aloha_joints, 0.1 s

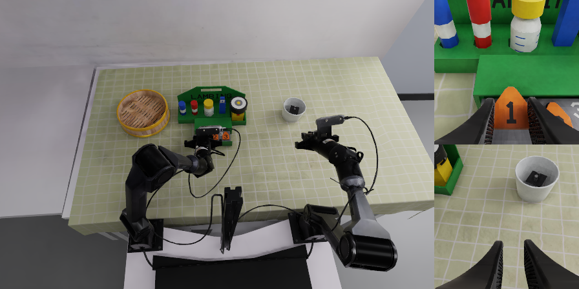R joints -11 53 -32 28 30 -37, 269 -293 190, 74 12 -67, 16 -99 -1, 17. L joints -54 110 -45 -69 -48 30, 365 76 67, 88 -2 -48, -2 -100 0, 27. Camera -196 48 991, 48 -2 -88, -5 -100 0
[-0.937, 1.923, -0.784, -1.202, -0.833, 0.530, 0.27, -0.187, 0.916, -0.557, 0.488, 0.524, -0.653, 0.17]

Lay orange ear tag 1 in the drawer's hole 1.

[-0.949, 1.953, -0.771, -1.193, -0.846, 0.488, 0.00, -0.187, 0.916, -0.557, 0.488, 0.524, -0.653, 0.17]
